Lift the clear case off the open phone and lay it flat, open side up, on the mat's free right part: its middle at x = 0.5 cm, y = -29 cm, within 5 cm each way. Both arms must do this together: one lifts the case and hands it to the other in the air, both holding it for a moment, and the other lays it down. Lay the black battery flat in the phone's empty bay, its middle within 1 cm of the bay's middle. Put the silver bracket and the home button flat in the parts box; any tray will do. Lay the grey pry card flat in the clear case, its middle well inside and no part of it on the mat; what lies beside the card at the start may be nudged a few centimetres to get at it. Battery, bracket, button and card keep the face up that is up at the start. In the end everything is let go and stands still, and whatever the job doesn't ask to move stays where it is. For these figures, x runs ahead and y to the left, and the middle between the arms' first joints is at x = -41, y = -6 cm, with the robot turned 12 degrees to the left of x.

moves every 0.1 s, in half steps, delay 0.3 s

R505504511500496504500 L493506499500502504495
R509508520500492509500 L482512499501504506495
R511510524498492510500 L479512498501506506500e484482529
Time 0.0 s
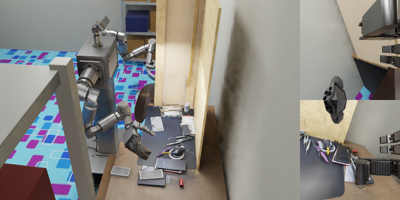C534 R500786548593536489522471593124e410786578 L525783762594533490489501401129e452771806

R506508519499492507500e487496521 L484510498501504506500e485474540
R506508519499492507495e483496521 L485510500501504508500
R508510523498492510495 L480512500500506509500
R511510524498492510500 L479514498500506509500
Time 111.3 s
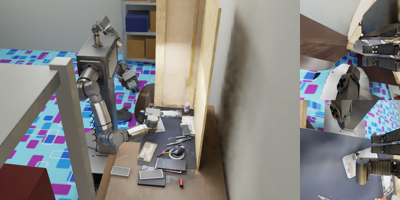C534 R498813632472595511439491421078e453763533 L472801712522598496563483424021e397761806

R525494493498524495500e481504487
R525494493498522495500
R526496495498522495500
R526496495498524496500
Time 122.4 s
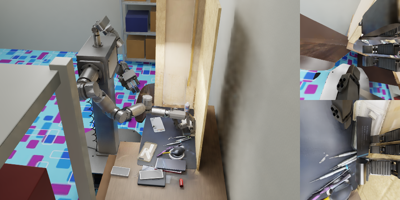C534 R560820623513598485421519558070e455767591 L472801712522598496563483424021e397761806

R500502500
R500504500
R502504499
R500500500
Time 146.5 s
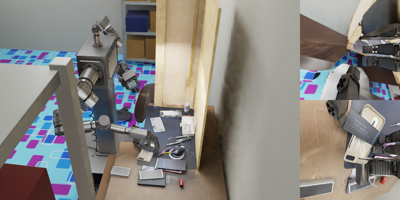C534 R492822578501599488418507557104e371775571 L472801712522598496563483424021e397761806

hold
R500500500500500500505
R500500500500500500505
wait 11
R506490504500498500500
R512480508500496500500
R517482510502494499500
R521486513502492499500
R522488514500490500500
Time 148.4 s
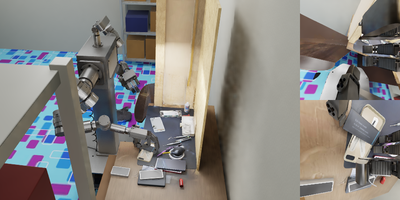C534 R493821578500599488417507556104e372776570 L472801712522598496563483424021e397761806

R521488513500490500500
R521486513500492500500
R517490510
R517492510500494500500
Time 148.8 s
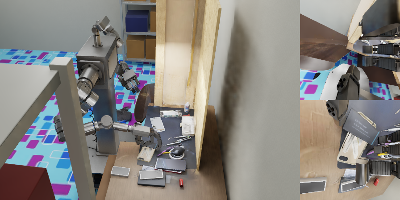C534 R496818581501599488414507551103e377779563 L472801712522598496563483424021e397761806

R521490513500490500500e535508465
R524490514500490500500
R523490512500492500500
R521490513500492500500
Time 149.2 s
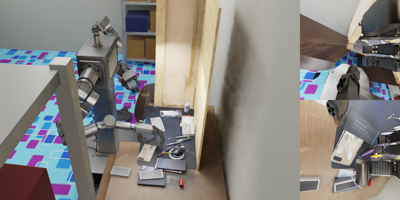C534 R501815583502599489411507546103e384781557 L472801712522598496563483424021e397761806

R524490514500490500500
R524492514500490500500
R515494509
R516494511500496500500
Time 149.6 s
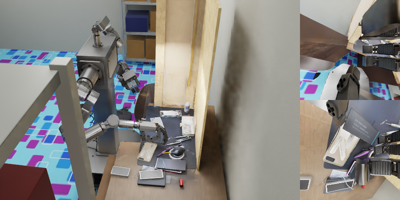C534 R506813586503599489409507540103e392782551 L472801712522598496563483424021e397761806

R520492515500492500500
R520492515500492500500
R521492517500492500500
R521492517500492500500
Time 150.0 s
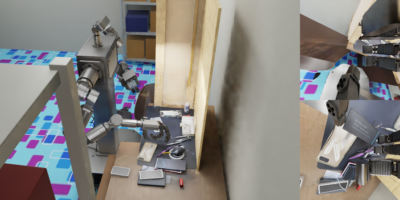C534 R510812589503599489407507535103e399783547 L472801712522598496563483424021e397761806

R521492517500492500500
R521492517500494500500
R512494508
R508498512500498500500e516500497
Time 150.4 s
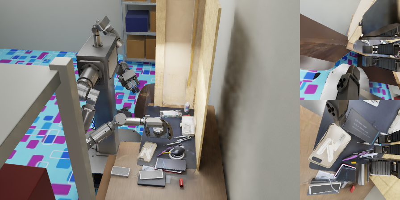C534 R515810593504599489405507529103e406783544 L472801712522598496563483424021e397761806

R510500522500496500500
R513498525
R513498525
R511498526502498499500
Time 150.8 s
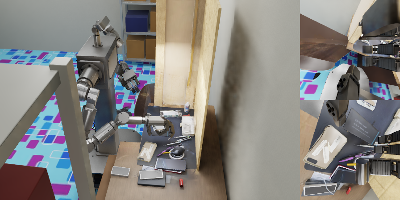C534 R517809596504599490404506527103e411783543 L472801712522598496563483424021e397761806

R511498526
R510498522500498500500
R508500523e517500508
R509500525
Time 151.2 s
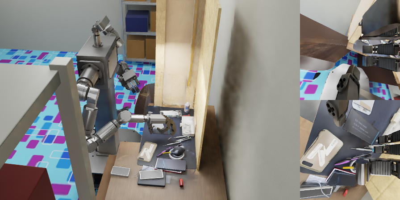C534 R520809601504599490403507524103e415783546 L472801712522598496563483424021e397761806

R509500525499498498500
R510500526
R510500526
R508500527
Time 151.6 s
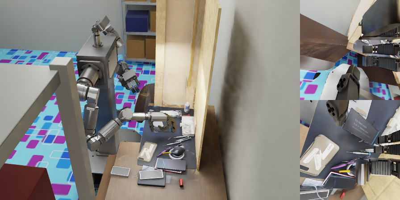C534 R521809607504599490403507523103e419784550 L472801712522598496563483424021e397761806

R507500525
R506500519
R506500519500498500500
R507500525
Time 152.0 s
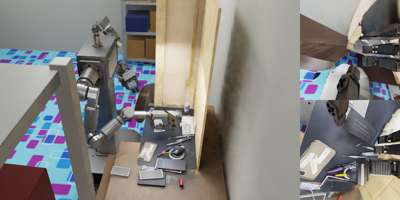C534 R523809612505599490403507523103e421785554 L472801712522598496563483424021e397761806

R508500527
R510500526
R510500526
R508500527
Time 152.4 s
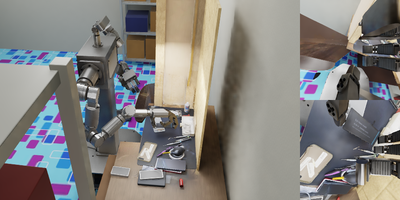C534 R524810617505599490403507522103e423785558 L472801712522598496563483424021e397761806

R508500527
R506500519
R506500519500498500500
R507500525
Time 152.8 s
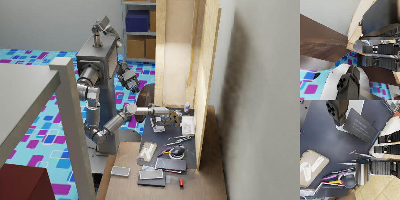C534 R526810623505599490403507522103e425785564 L472801712522598496563483424021e397761806

R508500527
R508500527
R510500526
R510500526
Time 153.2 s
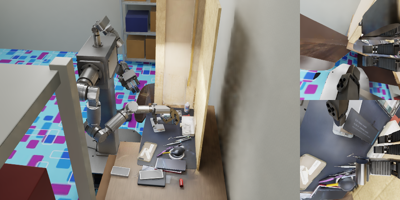C534 R528810628505599489403507521103e427785568 L472801712522598496563483424021e397761806

R507500525500498500500
R505500515
R505500515e494498525
R506500524e493496534
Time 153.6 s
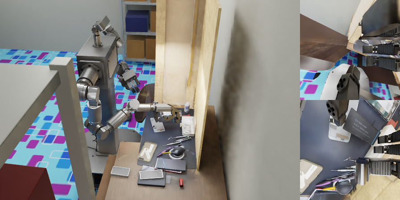C534 R529811633505599489402507521103e428784573 L472801712522598496563483424021e397761806

R507500530
R508500527
R508500527
R510500526500498500500
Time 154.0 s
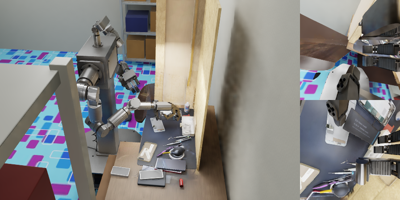C534 R530810639505599490402507520103e429783578 L472801712522598496563483424021e397761806

R510500526
R506500519
R506500519
R506502524
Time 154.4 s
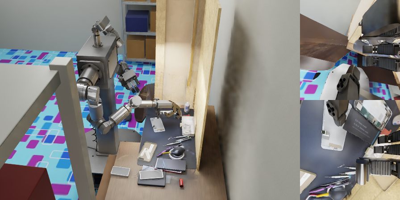C534 R532811644505599489402507519103e430782583 L472801712522598496563483424021e397761806

R508502527
R508504527
R507502525
R507502525500498500500
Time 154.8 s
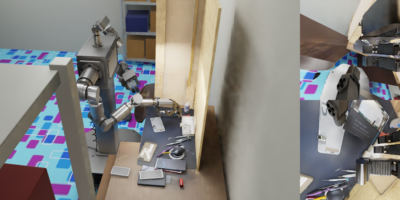C534 R533811649505599490402507519103e431781587 L472801712522598496563483424021e397761806

R510502526
R506502519
R504502518
R505506522
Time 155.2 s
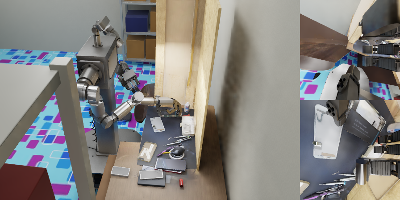C534 R535812654505599490402507518103e433778592 L472801712522598496563483424021e397761806

R505506522
R505506520e521490504
R506504517e523492498
R506506513
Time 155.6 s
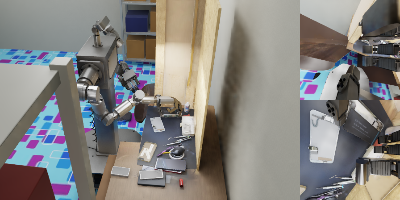C534 R536813659505599490402506518103e435776597 L472801712522598496563483424021e397761806

R504504514
R503502512
R503502512
R503504512e517494499
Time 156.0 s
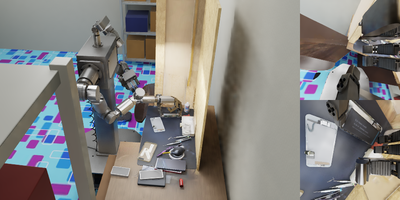C534 R537814663505599490402506518103e438774598 L472801712522598496563483424021e397761806

R502502505e516496493
R501504502
R501502506
R503502507
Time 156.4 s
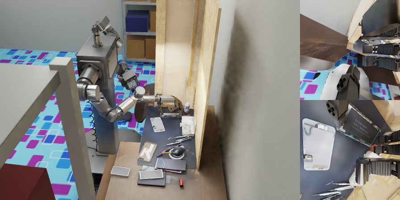C534 R538815666504599491402506519103e440772600 L472801712522598496563483424021e397761806

R503502507
R502502505
R502500505
R501500506e512496497
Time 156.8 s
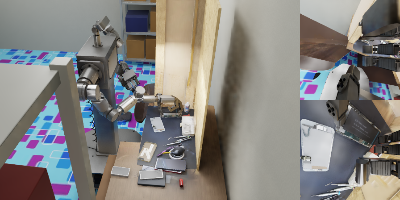C534 R538816667505599490402506518103e441771600 L472801712522598496563483424021e397761806

R500502504e513496494
R502502504
hold
R502500504
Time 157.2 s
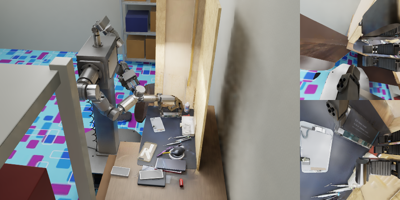C534 R538816668505599490402507519103e443770601 L472801712522598496563483424021e397761806

R502500505
R502502504
R502502504
R502502504
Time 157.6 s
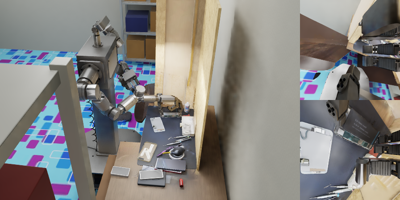C534 R538817669505599490402506518103e444770601 L472801712522598496563483424021e397761806

R502500504
R500500504
hold
hold
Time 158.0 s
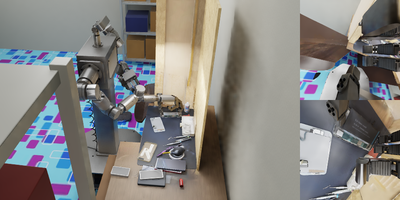C534 R539817670505599490402507518103e444769602 L472801712522598496563483424021e397761806

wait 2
R502502499
R502504499
R502504499
R500504500
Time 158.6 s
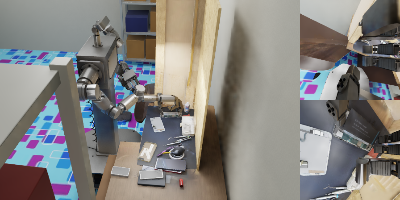C534 R539817670505599490402507518103e444768603 L472801712522598496563483424021e397761806

R500504500
R502506499
R502506499
R502504499
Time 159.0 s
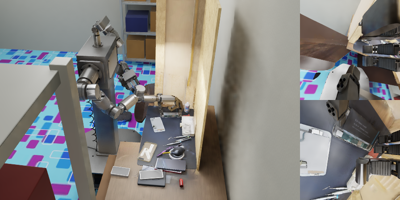C534 R539818670505599490402507518103e445768603 L472801712522598496563483424021e397761806

R500504500
R500504500
R500504500
hold
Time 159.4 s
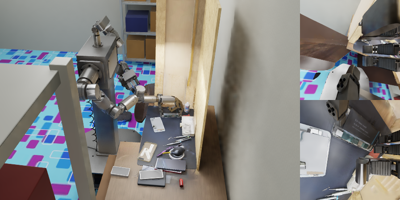C534 R539819670505599490402507518103e445768603 L472801712522598496563483424021e397761806

R500504500
R500506500
R502504499e509498496
R502504499e511498495
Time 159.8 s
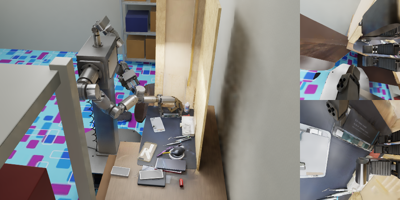C534 R539820670505599490402507518103e445768603 L472801712522598496563483424021e397761806

R500506500
R500506500
hold
R500502500
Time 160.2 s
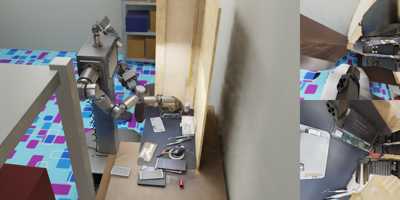C534 R539820670505599490402506518103e446767603 L472801712522598496563483424021e397761806

R500504500
R500506500
R500500500
R500500500
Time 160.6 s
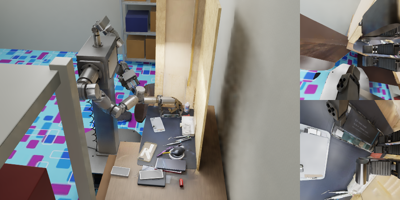C534 R539821670504599490402506518103e447767603 L472801712522598496563483424021e397761806

hold
hold
hold
hold
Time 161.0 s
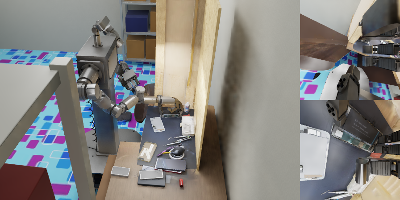C534 R539821670505599490402506519103e447767603 L472801712522598496563483424021e397761806

R500500500500500500510
R499500498500500500510
R499500498500500500511
R500498500500500500509
R500498500500500500513
R500498500500500500511
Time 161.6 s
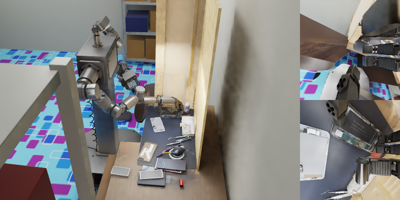C534 R539821670505599490402507519108e447767603 L472801712522598496563483424021e397761806

R499492498500500500507
R500486500
R498476496
R497464493
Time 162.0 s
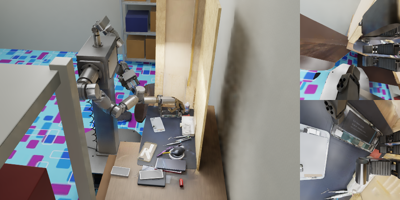C534 R539821670505599490402507519120e447767603 L472801712522598496563483424021e397761806

R492458482503500501488
R490456472503500501488
R493476484503500501505
R497496497
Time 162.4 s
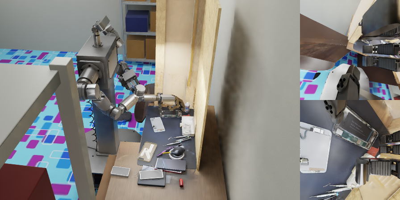C534 R539814668505599489402507518115e445769600 L472801712522598496563483424021e397761806

hold
hold
hold
R499498487
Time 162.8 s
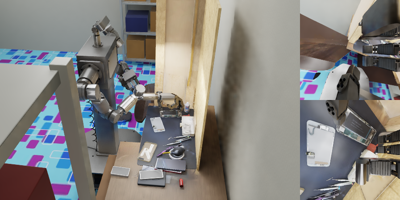C534 R538810666505599491402506518107e444772596 L472801712522598496563483424021e397761806

R498496477
R499496472
R499498472
R498498477501500502500e483512492
R499498478e482510493
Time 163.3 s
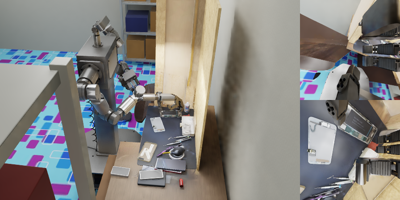C534 R538810662505599490402507518107e443774594 L472801712522598496563483424021e397761806

R498498475503502503500
R497496473
R499496472
R499496472
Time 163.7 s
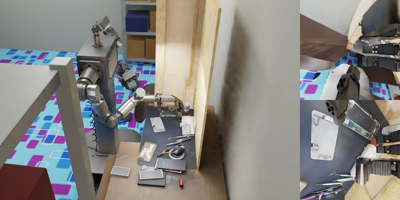C534 R537809657504600491402506518107e441776590 L472801712522598496563483424021e397761806

R499496474503500501500
R499498472e486510484
R499498483e485508496
R498498486
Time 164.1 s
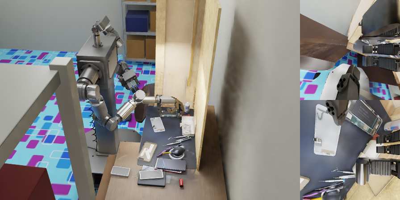C534 R536808652503600492402504518108e440778585 L472801712522598496563483424021e397761806

R498496475501500502500
R499496472
R499498472503500501500
R497496473
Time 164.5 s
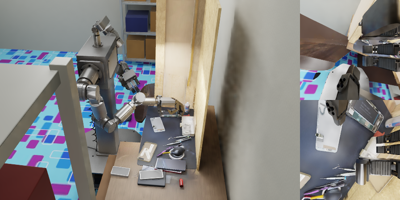C534 R536807648503600493402504518108e438779583 L472801712522598496563483424021e397761806

R499496472
R499498472501500502500
R499498478
R499496478501500502496
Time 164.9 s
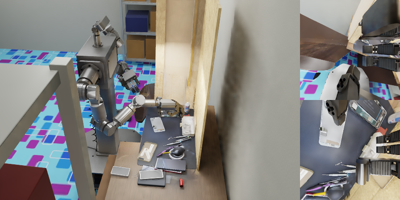C534 R536807642502600494402503519108e438780577 L472801712522598496563483424021e397761806

R498496475
R499498472e493504479
R499498472503498501500
R499496474
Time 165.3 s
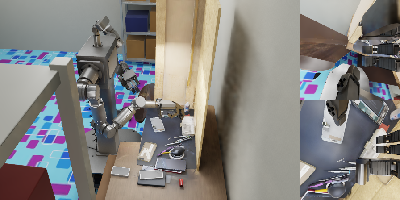C534 R535806637501600495402501518106e439781572 L472801712522598496563483424021e397761806

R499496472
R499496472
R499498478501500502500
R500500480
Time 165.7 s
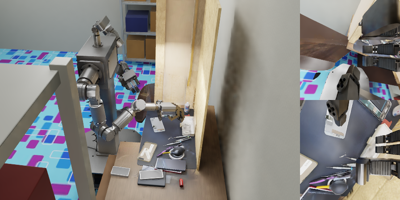C534 R535806630500600496402500518103e438781565 L472801712522598496563483424021e397761806

R500498476
R500500471
R500500471
R500500471
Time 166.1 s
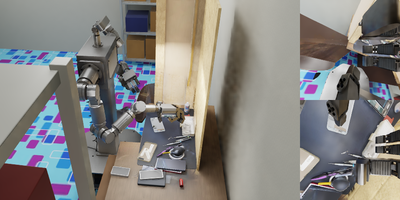C534 R535806625499600496402500518103e438781560 L472801712522598496563483424021e397761806

R499500474503498501500
R499500474
R501500478
R502502479
